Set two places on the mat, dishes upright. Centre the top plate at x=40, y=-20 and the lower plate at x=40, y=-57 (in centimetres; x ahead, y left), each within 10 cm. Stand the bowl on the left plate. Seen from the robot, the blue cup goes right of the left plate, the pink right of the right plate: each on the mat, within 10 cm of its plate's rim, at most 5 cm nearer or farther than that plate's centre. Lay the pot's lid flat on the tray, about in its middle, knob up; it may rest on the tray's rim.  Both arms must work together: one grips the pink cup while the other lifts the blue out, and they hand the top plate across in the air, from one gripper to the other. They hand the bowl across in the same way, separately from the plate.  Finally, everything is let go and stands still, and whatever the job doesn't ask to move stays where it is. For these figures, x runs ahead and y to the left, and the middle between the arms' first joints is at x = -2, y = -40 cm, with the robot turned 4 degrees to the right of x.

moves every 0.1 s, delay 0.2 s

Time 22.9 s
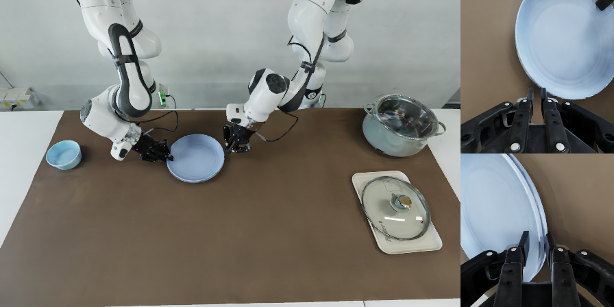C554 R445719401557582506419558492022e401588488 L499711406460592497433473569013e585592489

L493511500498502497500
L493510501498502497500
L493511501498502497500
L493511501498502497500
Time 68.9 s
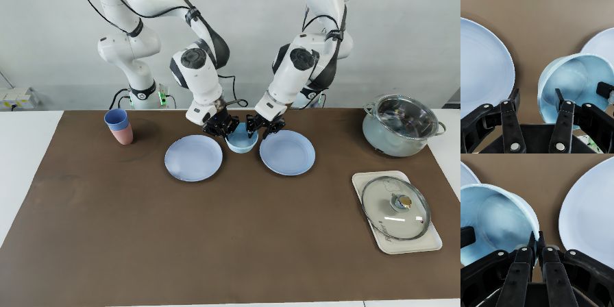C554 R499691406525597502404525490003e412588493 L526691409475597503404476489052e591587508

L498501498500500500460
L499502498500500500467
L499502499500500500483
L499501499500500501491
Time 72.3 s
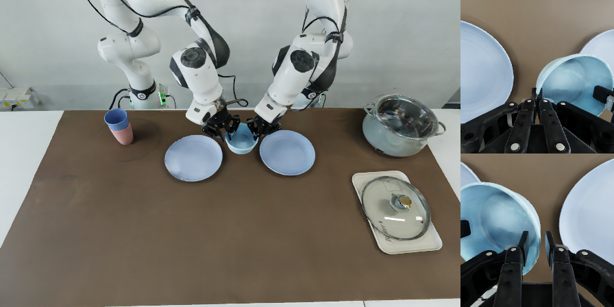C554 R499689405525597502404525490022e411588494 L525692408474597503404475489004e591587507

R472459506497497498536 L523517503499499499496
R464467510494494496535 L535513503
R457474514492492494535 L545509503498499500496
R451482518492491493538 L553504504
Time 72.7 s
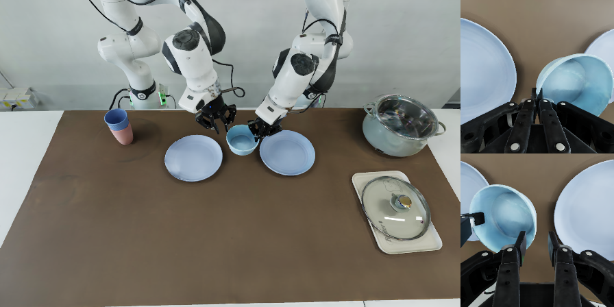C554 R493676404525597499404525489042e408586501 L528697409475597503404475490004e591587508

R448487521491491492525 L556501507497499499496
R447490521489491492516 L557499509496499499496
R461494517491493493507 L542497509497499499496
R462496517491493493507 L541498510497499499496
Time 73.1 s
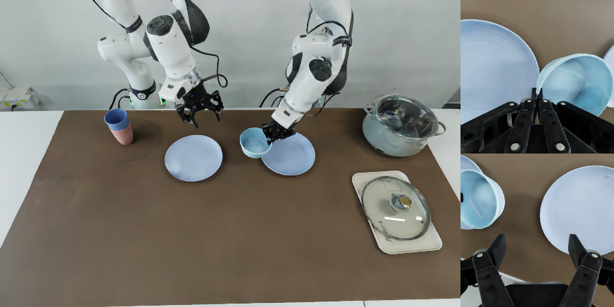C554 R480671407531595495407529478080e402585512 L543699409474597502404474490004e592586511

R462497517491492493507 L543498510497499499496
R457497517489491492507 L549500510497499499496
R466498515491494493500 L540499509
R465498517491494492500 L539502509
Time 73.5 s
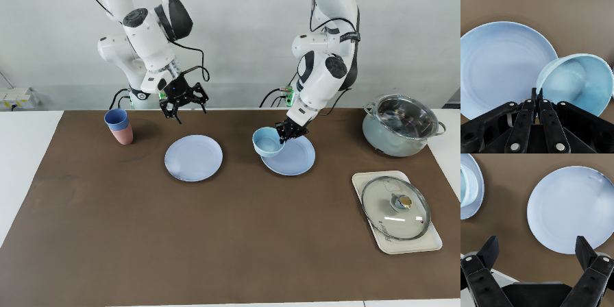C554 R468670410535593490410531470087e397586524 L554700410474597500404474490004e593586516

R464498518490492491500 L538505510
R459498518489491491500 L541508510498500499496
R469498516491493492500 L533506508
R469497518491493492500 L525510506
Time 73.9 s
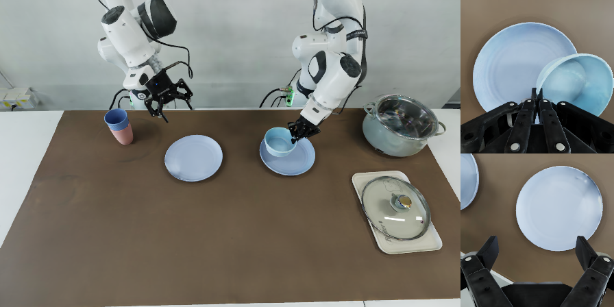C554 R456670412540590485413532462087e391588533 L565701411474597499404475490004e594586519

R469497519490492491500 L518515505
R463498519488491490500 L515521505
R473498516491493491500 L512517504
R471498517490493491500 L509515503
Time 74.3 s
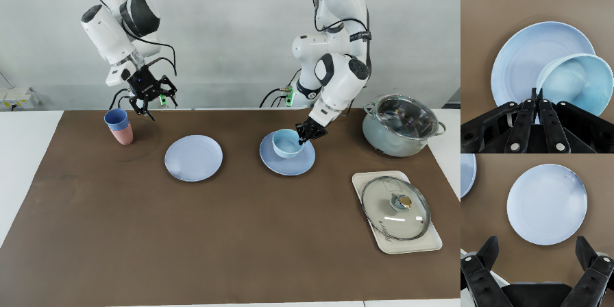C554 R445669415545587482417533454087e386592541 L571705413475597498404475491004e594586519

R470497518489492491500 L506513500
R463498518488490490500 L504513499
R472498516491493492500 L503511498
R469498518491492492500 L503511499
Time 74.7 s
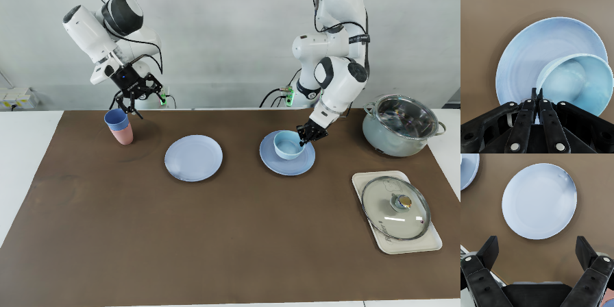C554 R434669417552583478423534446087e381596548 L572709414475597498404475491004e595586518

R467497520490492493500 L502511499
R459498520488490493500 L502511499
R468498518490492494500 L501509499
R468498519490492494500 L501509499
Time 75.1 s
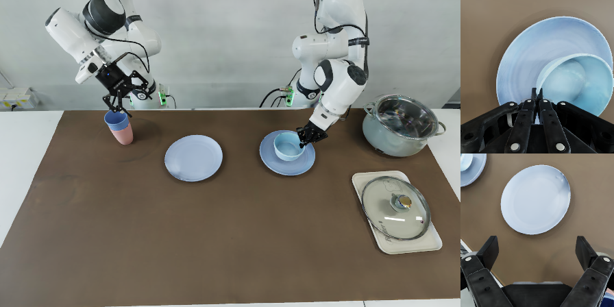C554 R424669419558577475429534439087e377601554 L573711413475597498404475490004e595586516

R467498519489492494500e496523527 L501509499
R461499520488491494500e497522525 L500511499
R470499517490493495500 L500509500
R470500517490492495500 L500507500
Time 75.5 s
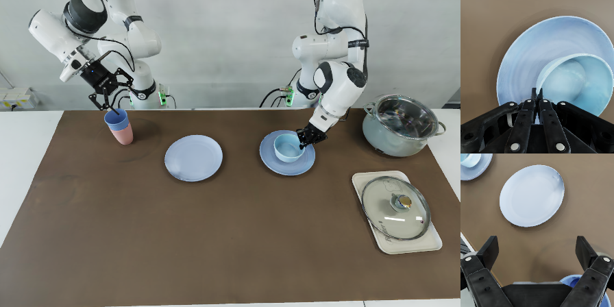C554 R413669423564572473435533432087e376605559 L573713413475597498404475490004e595586515

R468500516489491494500 L499505500
R462500517488490493500 L499503500
R471497513490492494500 L499503500
R470499513489492494500 L499503500
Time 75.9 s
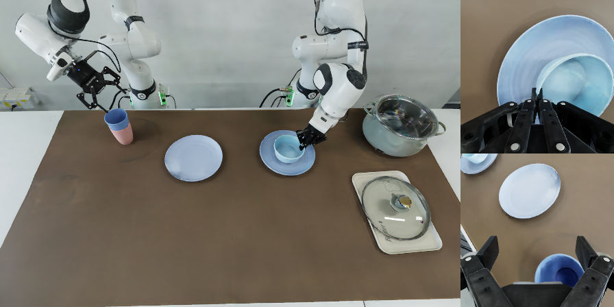C554 R402670426569566472441530425087e375608562 L573714413475597498404475490004e595586514

R468503513488490494500 L499503500
R463507514486489493500 L499503500
R461514513485488492500 L499503500499500500518
R463520511485488492500 L499502500499500500518
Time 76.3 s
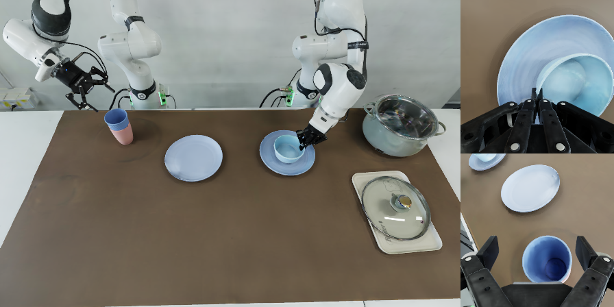C554 R392672430575559471448526419087e371610563 L573714413475597498404475490004e595586514

R467524508487488492500 L499501500500500500518
R472531506487487493500 L499501500500500500505
R474537504488487493500 L499500500
R476541504488487494500
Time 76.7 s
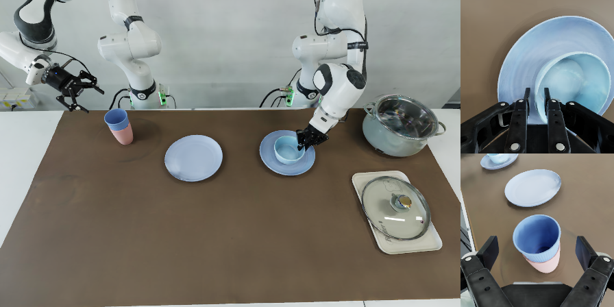C554 R381678433583548470458518411087e363614562 L574715413475597497404475490022e595586514

R480544503489488495500 L500494501
R484546502489488495500e459508467 L502487501
R487547502489488495500 L504481501
R491534502492491497500 L504481501
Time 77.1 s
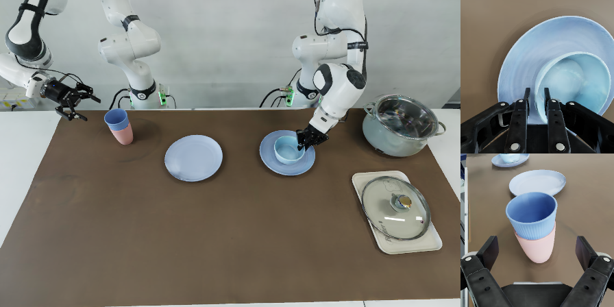C554 R375691434589538474468510406087e352617556 L574715413475597497404475490022e595586514

R501529500494493498500 L506471502
R509523499494494499500 L508465503
R513522498494495499500 L510462503
R513522497494496499500 L512463504
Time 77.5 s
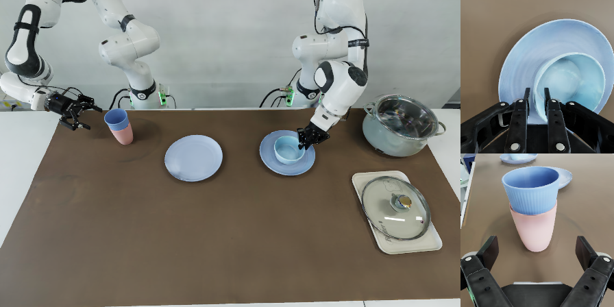C554 R375701435592533478475505403087e343620550 L574710413474597496404474490022e595586517

R513519496495497499500 L513469505
R514514495495498499500 L513475505
R514510495496499499500 L513479505502501497500
R514507495496500499500 L512482504502501497500
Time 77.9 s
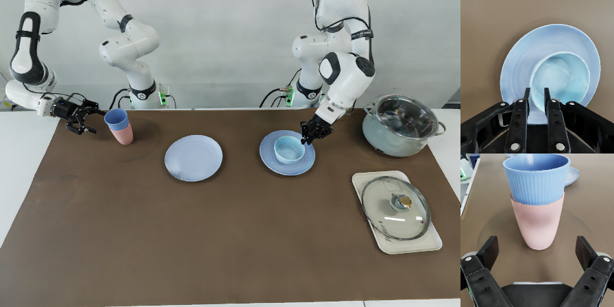C554 R377706435593532481478504402087e340621547 L574702413473596495404472490022e595586523

R514506495496500499500 L512482504502500497500
R514505495496500499500 L512483504503500497500
R514505495496500499500 L513482505503500497500
R512504495496500499500 L513484505503500497500
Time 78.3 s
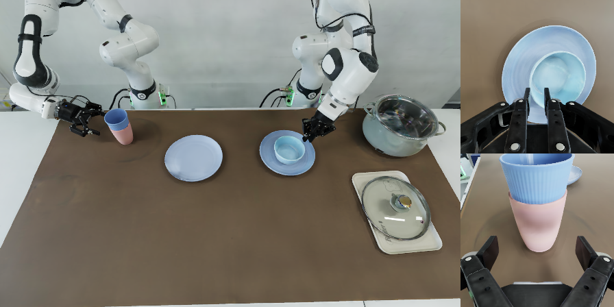C554 R380708434593532481479504402087e339622546 L575699413472596495404472491022e595586525

R509503495495500499500 L512487504502500497500
R507502495495500499500 L511489505502500497500
R505502496496501499500 L510491505502500497500
R505502496496501499500 L510492505502500497500
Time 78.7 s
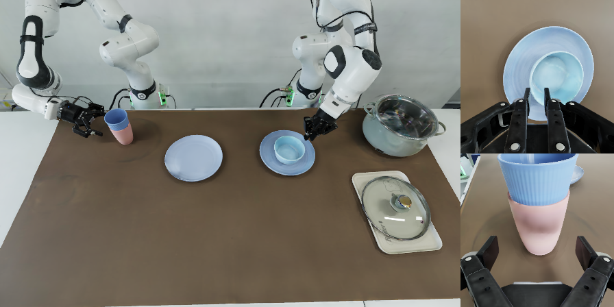C554 R382708434593532482479504402087e339622545 L576697412472596495405472491022e595586526

R505502496496501499500 L510492505503500497500
R505501496496501499500 L510492505503500497500
R505501496496500499500 L510492505502500497500
R505501496496500499500 L510492505502500496500
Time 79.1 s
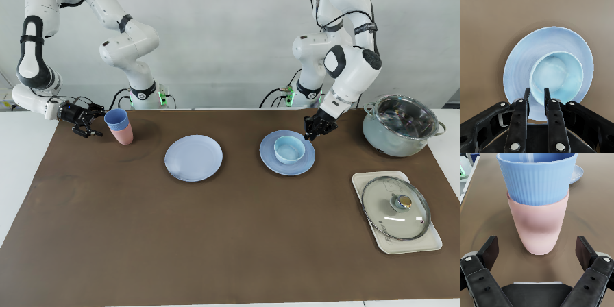C554 R382708434593533481479503402087e339622545 L576697413472596495404472491022e595586526

R505501497496500499500 L510492505502500496500
R505501497496500499500 L510492505502500496500
R505501497496500499500 L510492505502500497500
R505501497496500499500 L510492505502500497500
R505501497496500499500 L509492504502499497500
R505501496496501498500 L507493503502499497500
R504500496497501498500 L507494503502499498500
R502499497 L506495503502499498500
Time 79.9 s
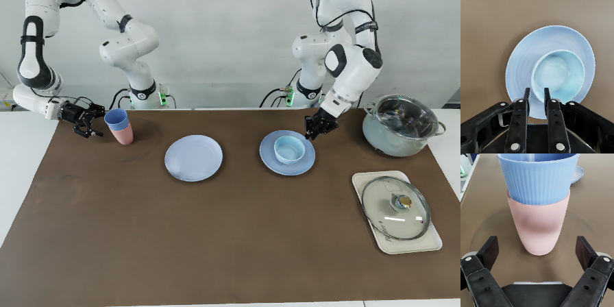C554 R383709434593533481479502402087e339622546 L577697413473596496404473492022e595586526

R501498497 L506495503502499498500
R500498498 L506495503502499498500
R500498498 L506495503502499498500
R500498498 L506495503502499498500
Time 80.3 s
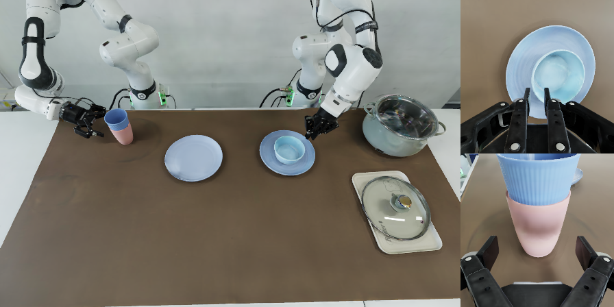C554 R383709433593531480479501402087e338623546 L577696413473596496404473492022e594587527

R500498498 L505495502
R500498498 L504496501
R500498498 L502498501
R500499498
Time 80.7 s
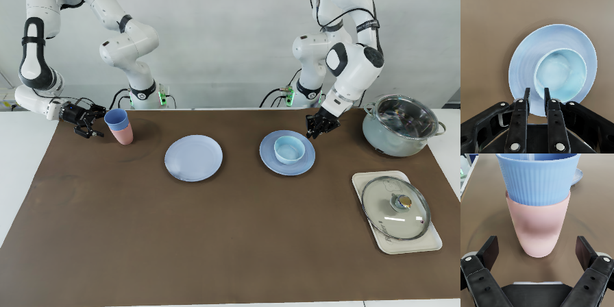C554 R383709433593531480479501402087e338623546 L578695414475597497404474491022e594587527

hold
hold
hold
hold
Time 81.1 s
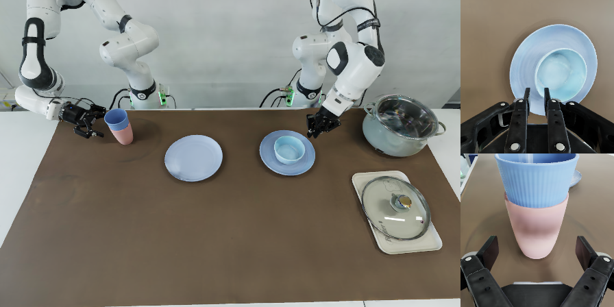C554 R384709433593530480479500402087e338624547 L578695414475597497404475490022e594587527

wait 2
R506502499 L496500500
R513505497 L493499500
R521507496 L488497499
R527508495 L482495499
R529508495 L472490498500501499500
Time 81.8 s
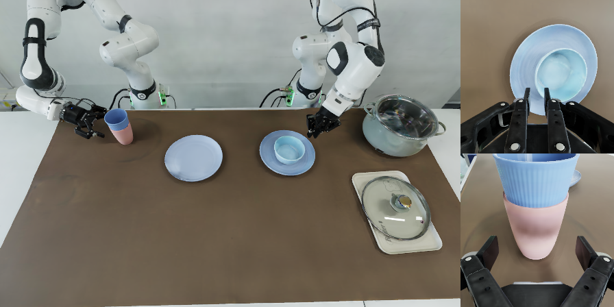C554 R385710432593531479478500402087e337625546 L578695414475597497404475490022e594587527

R530508494 L463487497500501498500
R527507494 L454484496500501498506
R525507494 L450482496500501498506
R518504496 L460486497500501498505
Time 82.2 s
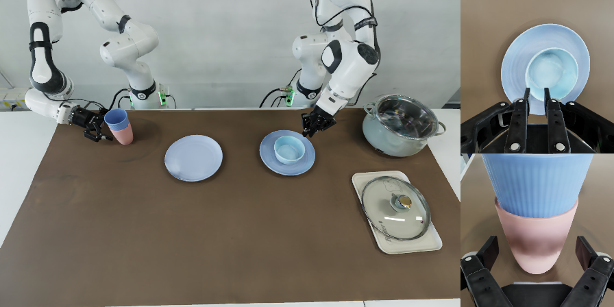C554 R394713430593531480479499402087e336625544 L570692413476597497403476490022e593587528

R511502497 L461487496
R505500499 L459487496
R502499499 L465490496501501499500
L460489495501501499505
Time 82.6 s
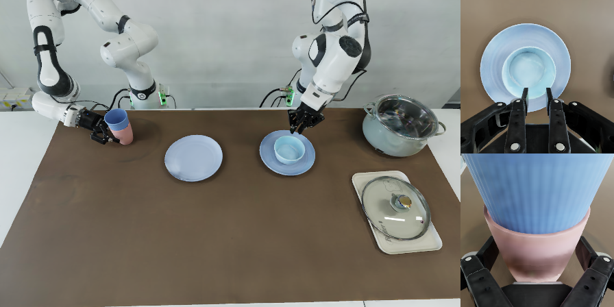C554 R398714430593531481480499402087e334626542 L559687413478598497403478490027e592587528

L456489494501501499505
L461492493501501499505
R501499499501501499460 L457492493
R502499499501501499460 L454492492
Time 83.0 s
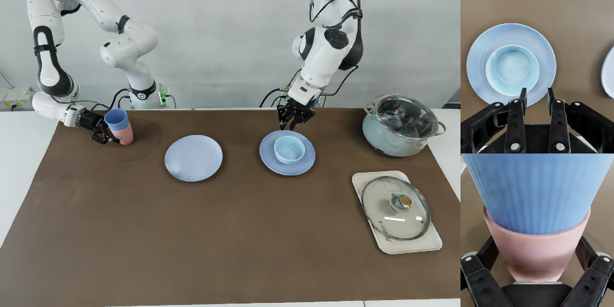C554 R398714430593531480480499402087e334626542 L549682413481598496402481489032e591587528

R501499499501501499460 L460494493502501500500
R502499499501501499460 L457493493503501500505
R502499499501501499460 L453491492503502499505
R502499499501501499460 L459493493502502500500
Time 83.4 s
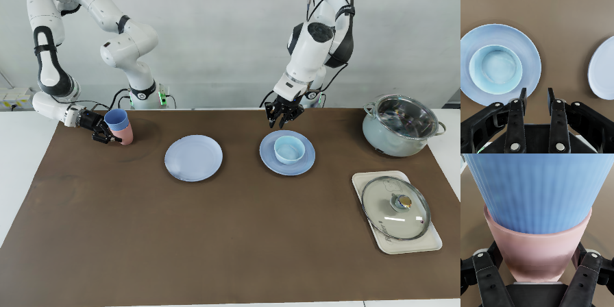C554 R398714430593531480480499402073e334626542 L540679412483598496402482489033e590587525

R502490499 L454492492502502500500
R502481499 L452492493
R502479499 L458494494503501500500
R505467498 L457493494503501500500
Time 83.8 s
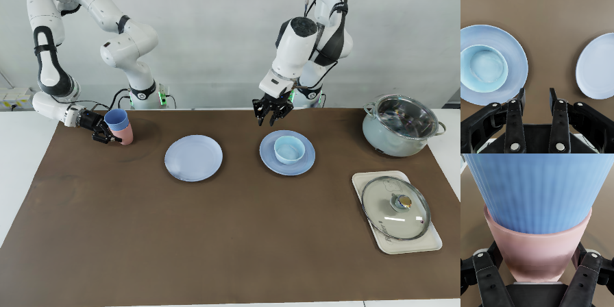C554 R398714429593532480480499402073e334626543 L530675411485599495402484489037e590587521

R509457499 L456493493503502500500
R511454500 L457493493503502501500
R523465497 L455493494503502501507
R534477493 L455493494503502501507
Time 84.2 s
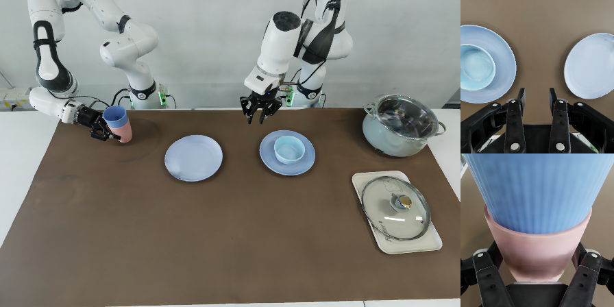C554 R400705427592533480479499402073e336625544 L520671410487599495402486489037e589586516

R545486489501500497490 L454493495503502501506
R537491490501500497490 L463496496503502501500
R540493488502500497490 L463496496503501501500
R541493486502500497490 L462495495503501501500
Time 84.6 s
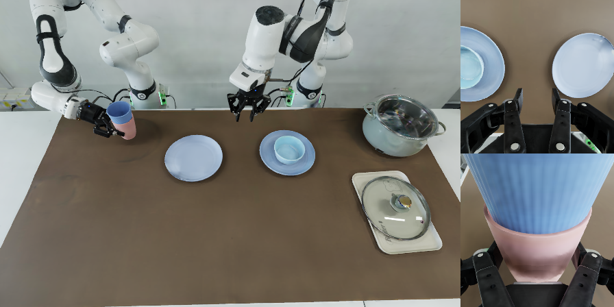C554 R409701425592532480479498402073e337624544 L511668409488599495401488489044e588587509

R546493483 L457493495503502501500
R537494488 L463496496503502502500
R539494488 L461496496504502502505
R540495487 L460496496504502501505
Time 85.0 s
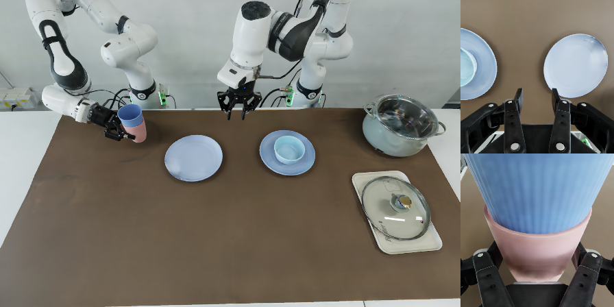C554 R420700421593532480479499402073e332626537 L504665408490599495401489489044e587588503

R545495485 L456494496504502501505
R536495489 L461496497504502502500
R539495488 L460496497504502502500
R539495487 L460496496503502501500
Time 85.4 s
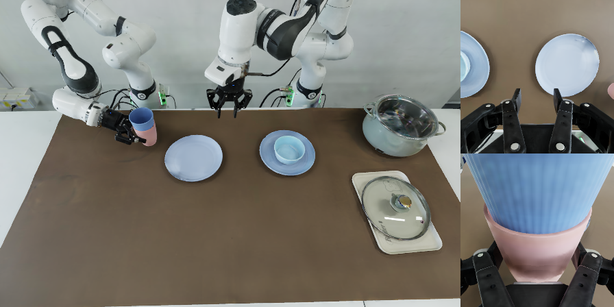C554 R431700417593532480479499402073e328628527 L496662408491599496401490489049e586589497

R544495484 L456493496503502501500
R535495489 L461496498504502502500
R538496488 L460500498504502502505
R538497485 L459504497504502502505
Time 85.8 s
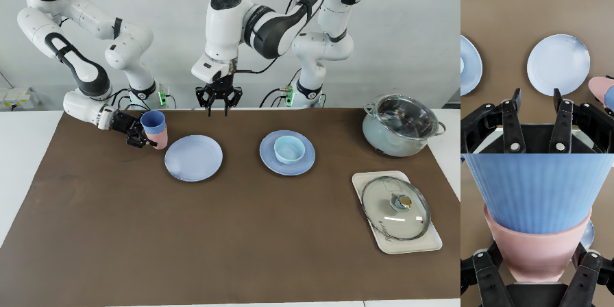C554 R442700413593532480479499402073e325631515 L489659407492600495401492489049e584592490

R539497482 L457505497504502501500
R533497484 L461506498504502502500
R531496485 L467512498504501502500
R526496485 L475517498504501502500
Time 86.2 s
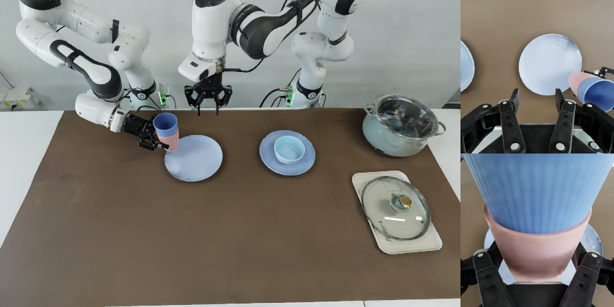C554 R452700411593532480479499402073e323634503 L481659406493600496401493489054e581595484

R522496486 L480519499503501502500
R520496487 L482518499503502502500
R517497489 L482516499502502502500
R515497490 L482514499501502502500
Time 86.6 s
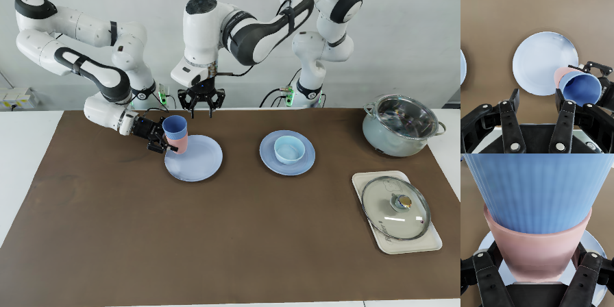C554 R459700408593532480479500402073e324637493 L478663406493600498401493489054e579597480

R512497491 L482514499501502503500
R511496491e505501483 L483514499501501503500
R511496491e506500483 L483516498501501503500
R511496490 L484517498501501503500
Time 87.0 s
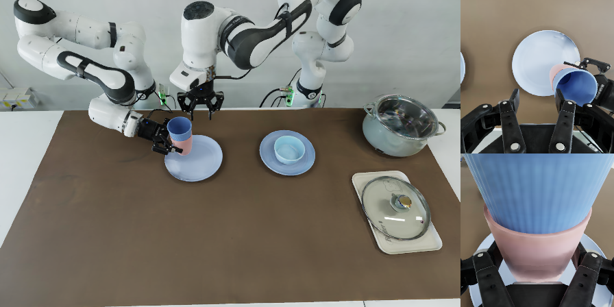C554 R463700407593531480479501402073e325639487 L477665406494600498401494489054e578598478

R510496491 L484516499501502503500
R508495492 L485514499500502503500
R505495494 L486511500500502503500
R503495494 L487510500500502503500
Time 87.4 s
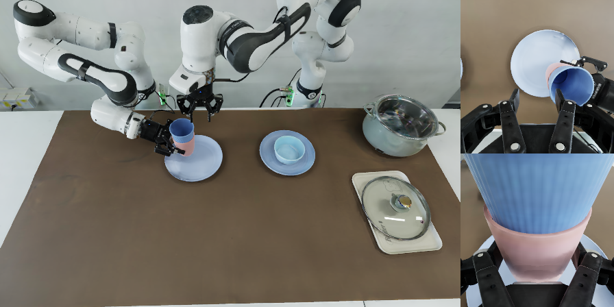C554 R465701406593532481479503402073e325639485 L477667406494600499401494489054e578599478

R502495495 L487509500500502503500
R502495495 L487509500500502503500
R502495495 L488509501500502503500
R502495495 L488509501500502503500
R502495495 L488510501
R503495495 L488510501
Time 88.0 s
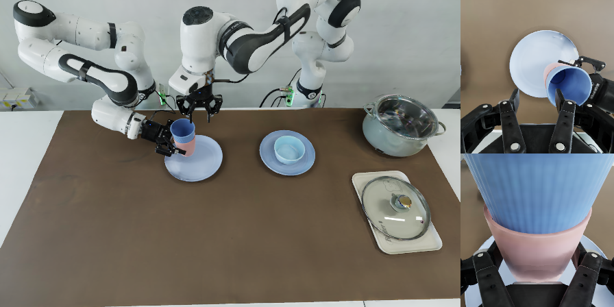C554 R465701405593532481479503402073e326639484 L476667406494600499401493489054e578599477

R503495496 L488510501
R502497498 L488510501
R502498499 L488510501
R501498500 L488510501
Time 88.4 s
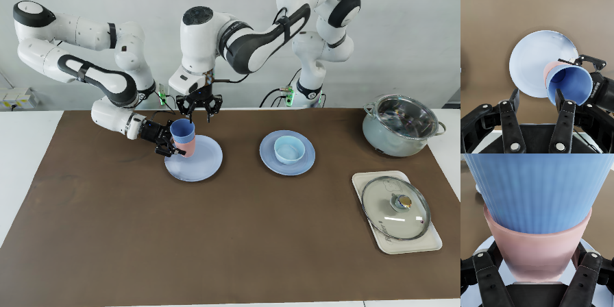C554 R466700404593531480479501402073e326639483 L476667406493600498401493489054e578599477

L490509501
L493506501
L497503500
hold
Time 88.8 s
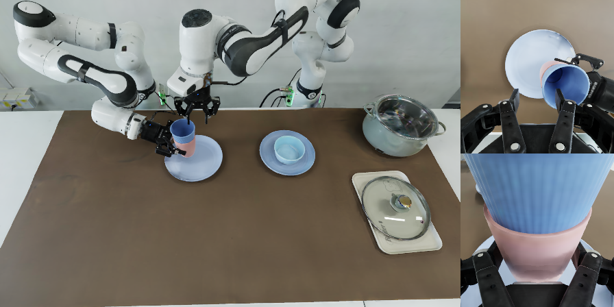C554 R466700404593531480479501402073e326639483 L474670406492600498401492490054e577600477

L500498500
L500497501
L500497501
L501497501
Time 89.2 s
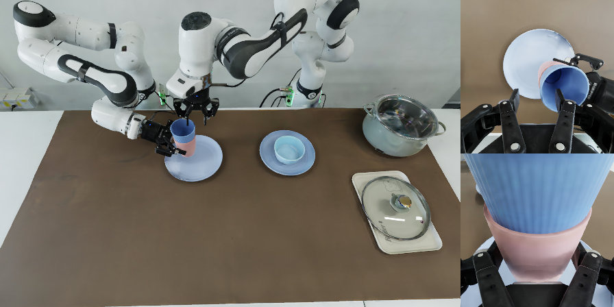C554 R466699404593530480479500402073e326639483 L473670406491600498401491490054e577600476

L501497500
L501497500
L501497500
L501497500
L497503501501500500500
L494509502
L493514502
L493518501
L495520500
L498520500
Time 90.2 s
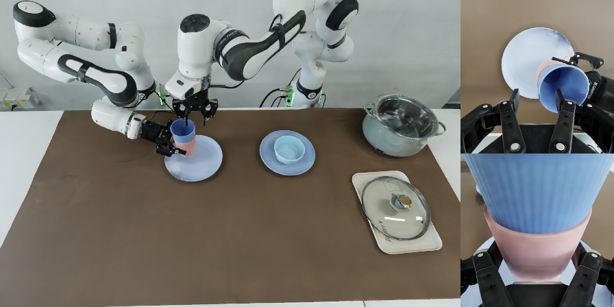C554 R466699404593530480479500402073e326639483 L472673406491600499401491490054e576601476

L499519499
L500518499
L500512499
L500507499
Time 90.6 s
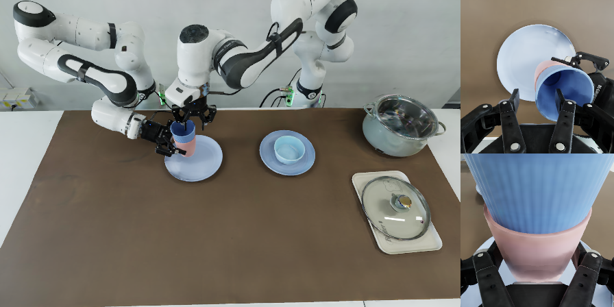C554 R466699404593530480479500402073e326639483 L471679406491600500401491491054e576602474

L501503499
hold
L501500499499499499460
L501500499499499499460
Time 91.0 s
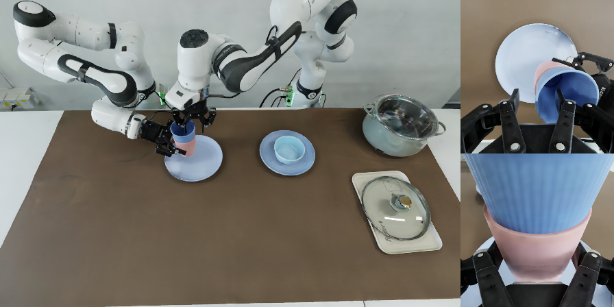C554 R466699404593530480479500402073e326639483 L471680406491600501401491491054e575602474

L501500499499499499460
L501500499499499499465
L501500499499499499481
L501500500499499499489
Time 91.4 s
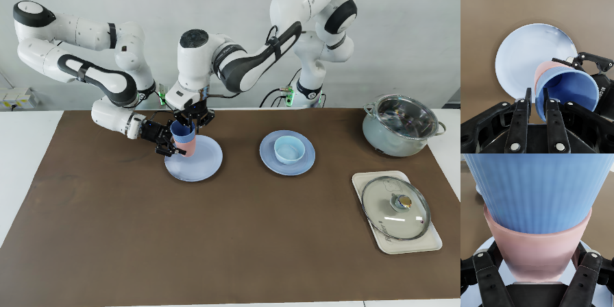C554 R466699404593530480479500402073e326639483 L471680406491600500401491491011e575602474

L501500500500499499495
L501500500500499499495
L501500500500499499495
hold
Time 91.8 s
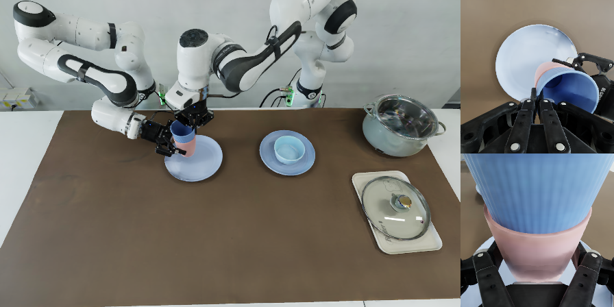C554 R466699404593530480479500402073e326639483 L471680406491600500401491491005e575602474

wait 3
L501491500
L501482500
L501469500
L501457500
L500449500
